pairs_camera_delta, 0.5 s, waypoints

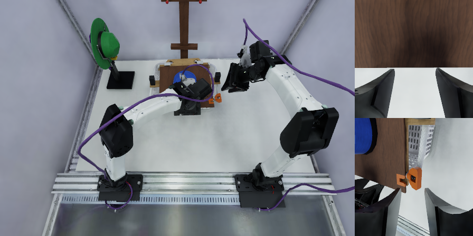R 225 -134 800, -43 2 90, 90 15 42, 36. L 42 -29 831, 0 -5 100, 100 -4 0, 63. Camera 842, -4 -47 -88

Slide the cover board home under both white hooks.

R: position x=+0 y=+0 z=+0 rotation rx=+0.0 ry=+0.0 rz=+0.0 grip=-1 | L: position x=+0 y=-4 z=-3 rotation rx=+1.0 ry=+0.6 rz=-0.3 grip=+1
